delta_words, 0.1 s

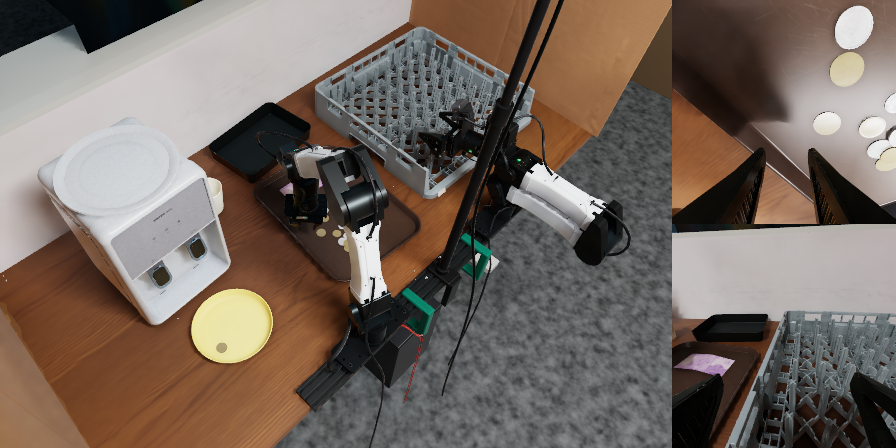R 259 946 1023, -78 8 63, 63 2 78, 93. L -66 1085 803, -1 100 3, 100 1 -1, 32. Camera 1134, 1 80 60, 100 -1 0

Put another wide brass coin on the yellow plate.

R right 0 tipaway 0 L right 16 down 5 away 11 ccw 1 close 1
